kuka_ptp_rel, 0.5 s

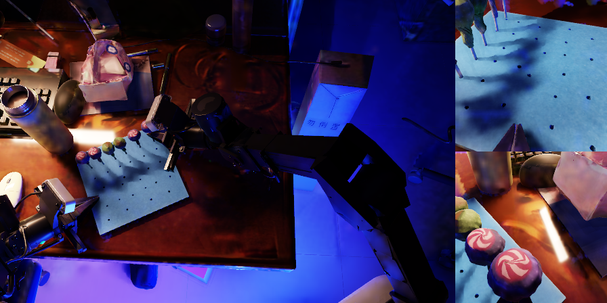R joints 17 130 83 25 -24 -10, 558 -51 50, 66 64 -39, 69 -72 -1, 3. L joints -4 138 94 -17 64 59, 498 123 17, 17 -91 -38, -98 -19 0, 0. Camera 158 -3 766, 36 -21 -91, -51 -86 0

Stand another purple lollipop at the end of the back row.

R: PTP_REL {A1 0.00, A2 1.21, A3 -0.58, A4 1.85, A5 -0.03, A6 -0.05}
R: GRIP(0.0)
L: PTP_REL {A1 0.09, A2 0.01, A3 0.05, A4 -0.20, A5 0.04, A6 0.18}
